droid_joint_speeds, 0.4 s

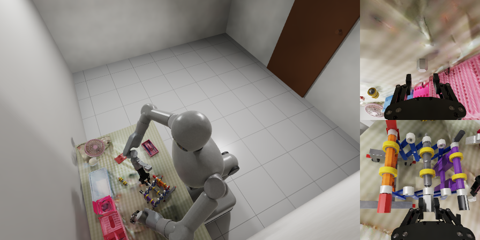R joints 59 56 -101 -86 18 -29 42, 316 -128 149, -14 75 -65, 86 42 29, 18. L joints -67 17 117 -62 96 -22 -1, 491 25 51, 31 -39 -87, 78 63 -1, 39. Camera 327 463 1615, -26 -56 -79, -90 43 0

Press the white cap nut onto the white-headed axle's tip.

[0.00, 0.00, 0.00, 0.00, 0.00, 0.00, 0.00, 0.92, 0.04, -0.07, 0.01, 0.13, 0.01, 0.02, 0.04, 0.42]
